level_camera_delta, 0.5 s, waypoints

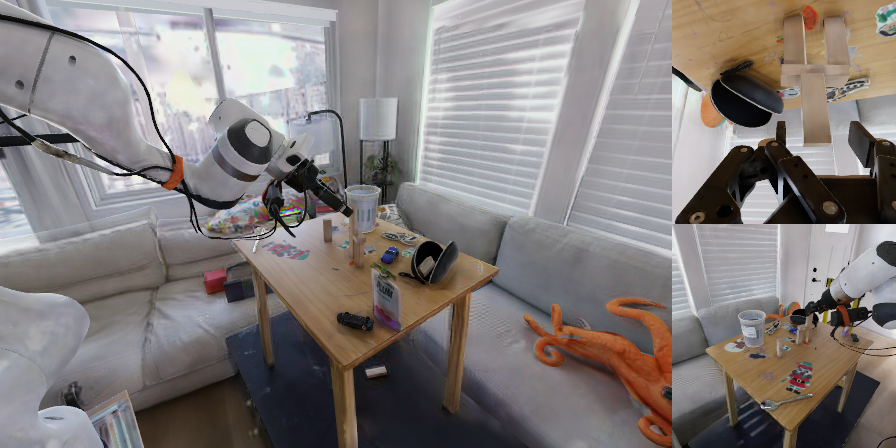R 16 239 669, 71 68 19, -26 0 97, 58. Camera 402, -1 39 92, 100 2 0

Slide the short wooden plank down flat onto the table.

R511512504500500500501
